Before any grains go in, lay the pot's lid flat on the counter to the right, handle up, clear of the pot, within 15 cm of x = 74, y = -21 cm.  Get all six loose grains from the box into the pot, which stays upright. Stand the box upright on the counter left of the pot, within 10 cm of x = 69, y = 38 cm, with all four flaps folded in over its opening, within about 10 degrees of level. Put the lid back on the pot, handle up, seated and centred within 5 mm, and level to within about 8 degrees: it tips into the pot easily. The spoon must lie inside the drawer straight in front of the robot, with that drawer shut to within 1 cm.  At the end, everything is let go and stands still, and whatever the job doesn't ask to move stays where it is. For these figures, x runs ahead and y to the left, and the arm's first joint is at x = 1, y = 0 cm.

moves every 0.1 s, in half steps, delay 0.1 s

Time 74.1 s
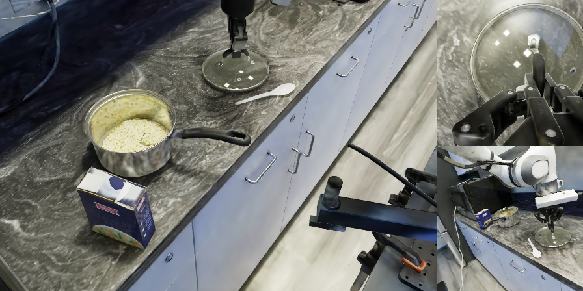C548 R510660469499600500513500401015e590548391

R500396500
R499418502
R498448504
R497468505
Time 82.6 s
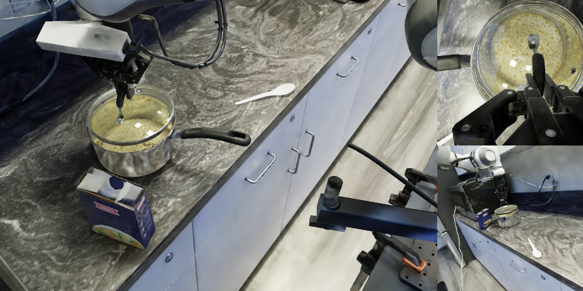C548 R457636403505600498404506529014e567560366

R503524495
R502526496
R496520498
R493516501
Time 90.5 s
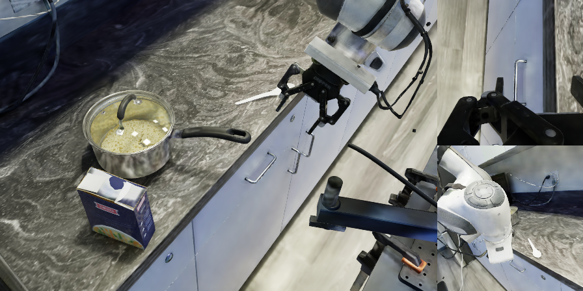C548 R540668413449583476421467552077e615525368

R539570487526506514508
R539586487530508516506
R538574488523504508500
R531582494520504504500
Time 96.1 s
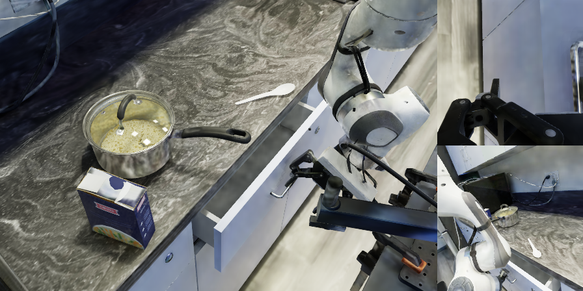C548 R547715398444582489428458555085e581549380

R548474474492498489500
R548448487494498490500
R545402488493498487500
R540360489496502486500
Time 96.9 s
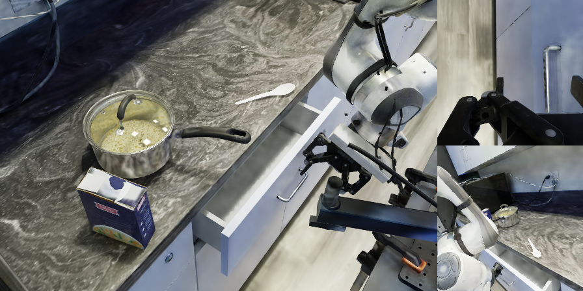C548 R553694397451586487424466556077e598533372

R488374501498502490500
R461408522501502494500
R445442539
R456472536
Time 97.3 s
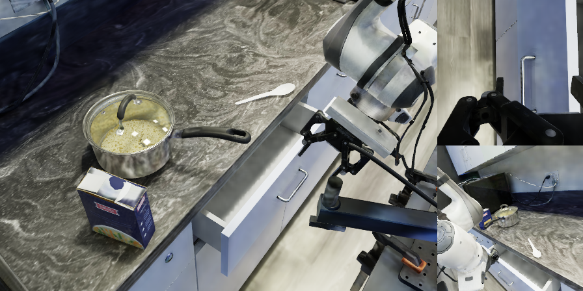C548 R548680399453587485424468556077e609526366

R449494545
R442504553
R446510550501502494500
R464530538
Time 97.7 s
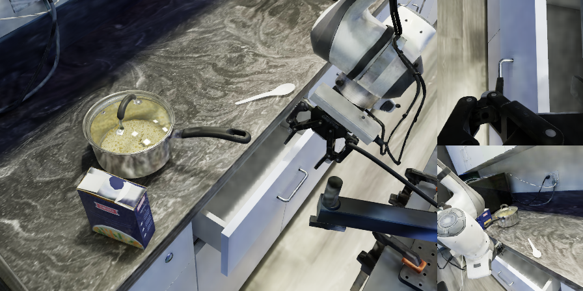C548 R540678404453587486424468556077e608527367

R483550523
R498564512
R500570509
R498570508
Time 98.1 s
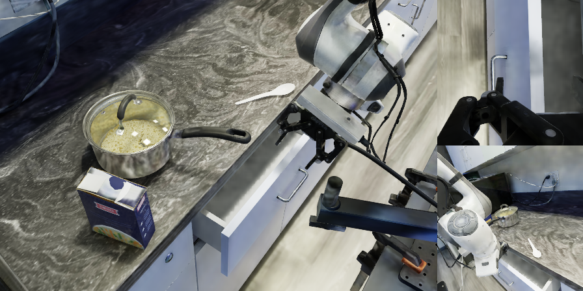C548 R539686406455588486424470557077e601531370

R494570506
R499550502
R505530498
R510512494
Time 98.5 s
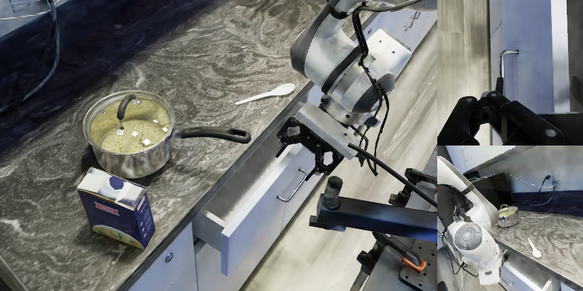C548 R540694405456589486423471557077e594535372

R514498491
R518494487
R524492481
R546488465501500503490
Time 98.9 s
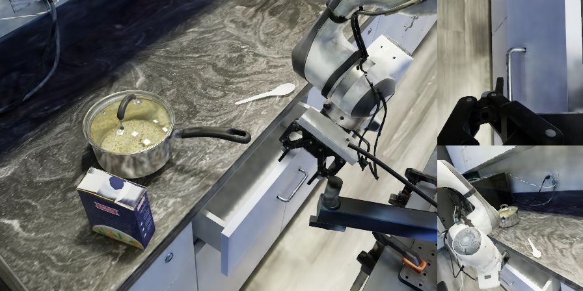C548 R542695404456589487424470557077e594535373

R568484450499498502490
R571486447499498502493
R586490437496496498493
R585488439496496498493
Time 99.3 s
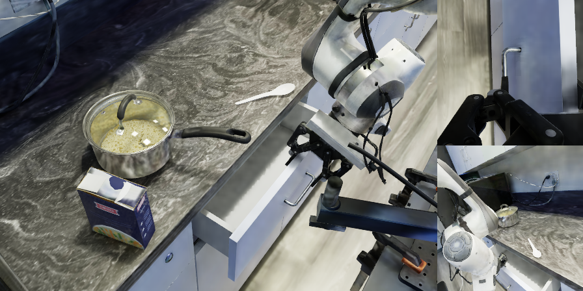C548 R547695401454588488424468557067e596534372

R579486440498498499493
R567488452
R559488457497498501493
R549488463497498501492
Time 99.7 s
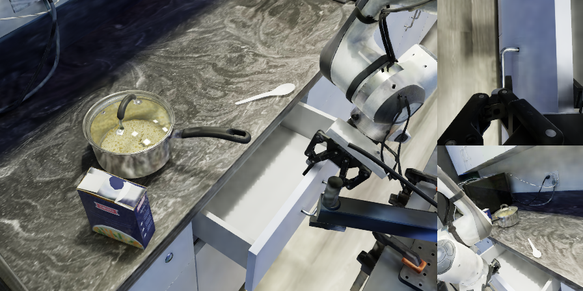C548 R554694395455588488424469557058e599531370

R545488467499498502494
R544490469
R541490470
R537488472
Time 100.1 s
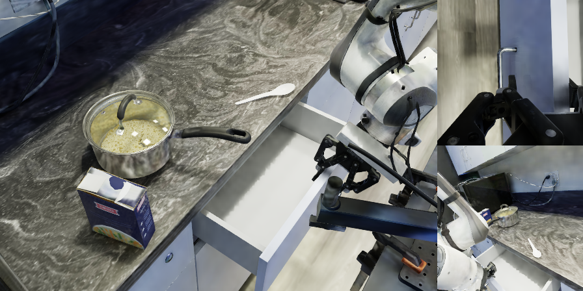C548 R558694393455588487424469557052e601530369

R537488472
R536488474
R533488477
R528488481
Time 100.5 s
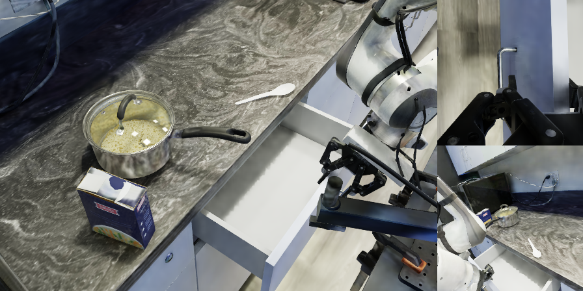C548 R560694391455588487424469557052e602530369

R522488484
R518488487
R517488489
R517488489
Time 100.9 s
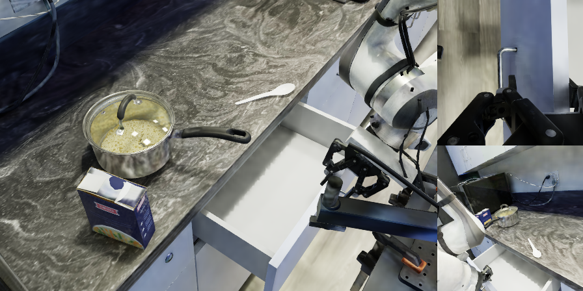C548 R561694390455588487424470557052e603529369

R515488490
R511488492
R506490497
R502494501
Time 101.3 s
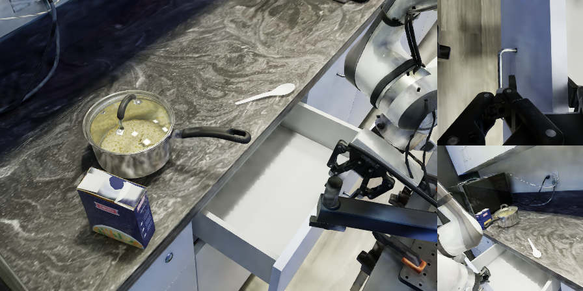C548 R563693388455588487423469557052e605528368

R498496504
R498498504
R495500504
R495502504
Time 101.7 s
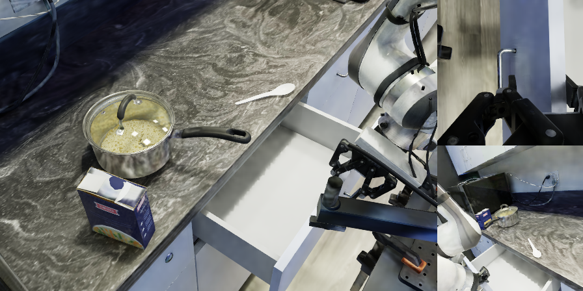C548 R564692388454588487424469557052e607527368

R495502504
R492458507
R489416508
R482378520499502497500
R476352528502506496500
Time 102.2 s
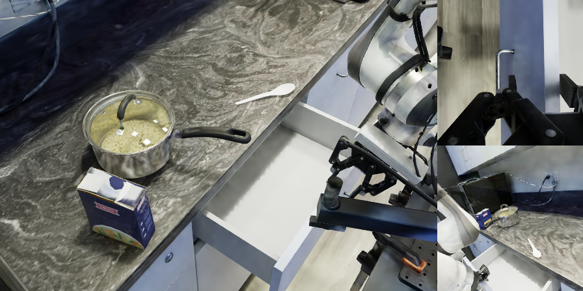C548 R563687389456588484422471556052e613525365

R466370547504516493500
R459398560504524488500
R463432562501528485500
R461460570500530479494
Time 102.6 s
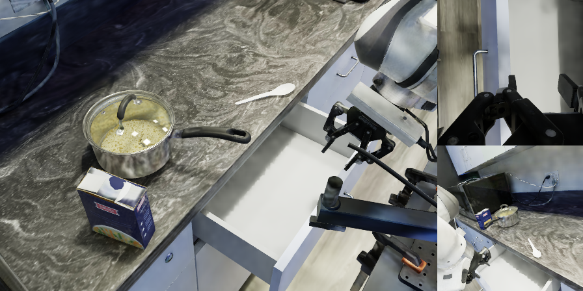C548 R557669397458590489425473560052e629521357

R456476578499532477494
R446480584501532478500
R439482590501532478500
R435488592499532477500
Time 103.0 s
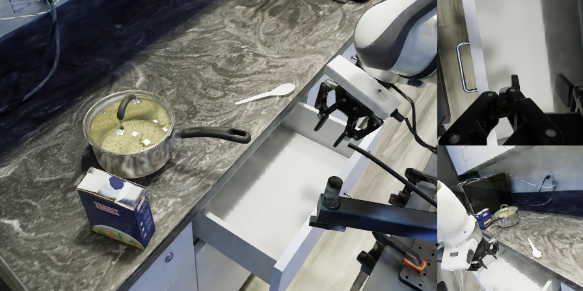C548 R553664407467594494431480570046e630521357

R436492590497530476500
R432494589495530475494
R431494590494532474494
R430494589494532477500
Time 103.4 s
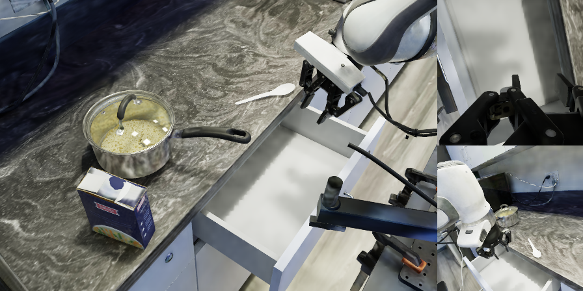C548 R547660420476597499440486579040e625521360

R429494591494530477500
R430496592495530475500
R434498590495528475500
R446504571497522480500
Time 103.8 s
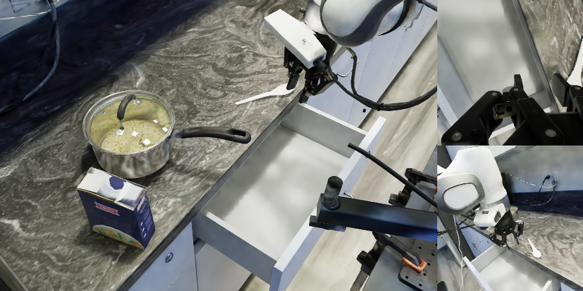C548 R540656431486599500450493586040e619523366

R452506565496520482495
R457508554498518483495
R460506549498516483500
R460506545499514486500
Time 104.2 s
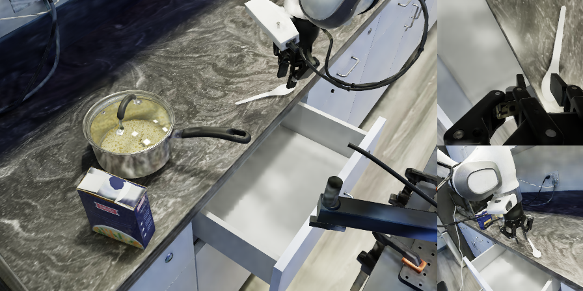C548 R536655438492600500457497590035e614526370

R464508538499512488500
R467510532499510488500
R469510529499508488500
R469510524499508488500
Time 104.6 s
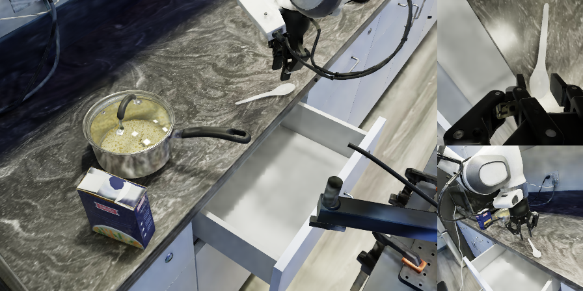C548 R534654443495600499461499592035e611527373

R469510524501508489500
R470510522501508489500
R473512517501506489500
R477514513500504491500
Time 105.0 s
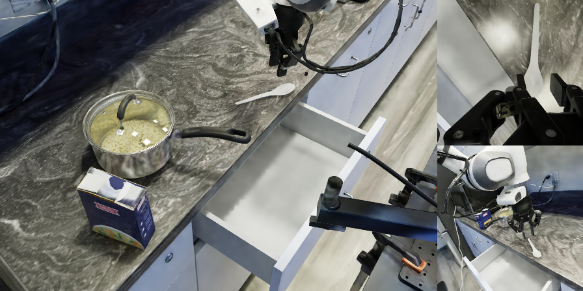C548 R532653445497600499464500593035e609528374

R479514509502502492500
R482514508501502494500
R483514507501502494500
R481514506501502494500
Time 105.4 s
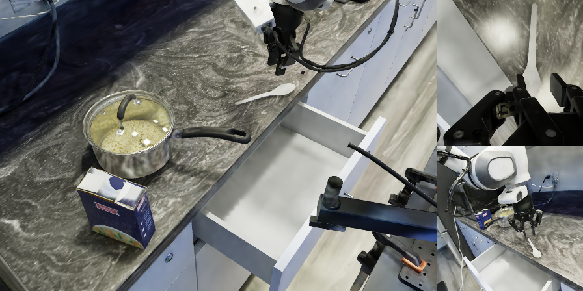C548 R531654446497600499464500593035e608529375

R482512504501502494500
R486510504
R494506503
hold
